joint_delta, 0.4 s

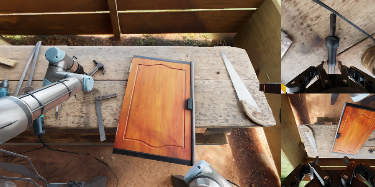R joints 45 -127 109 -96 -70 -41, 375 -422 446, 51 -2 -86, 0 100 -2, 88. L joints 79 -57 101 -148 -96 23, 684 341 25, 22 -15 -96, 57 82 0, 53. Camera 173 1 820, 44 -2 -90, -1 -100 1

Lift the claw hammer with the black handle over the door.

L500504500497501500459
